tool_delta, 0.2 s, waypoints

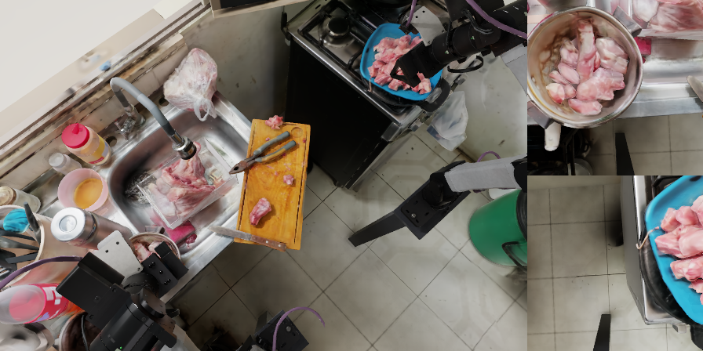R 320 635 472, -28 89 35, 77 -1 64, 90. L -227 639 20, -26 90 34, 77 -2 64, 90. Camera 1064, -1 95 31, 100 1 0

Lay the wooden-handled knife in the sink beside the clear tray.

L495505503501497509500
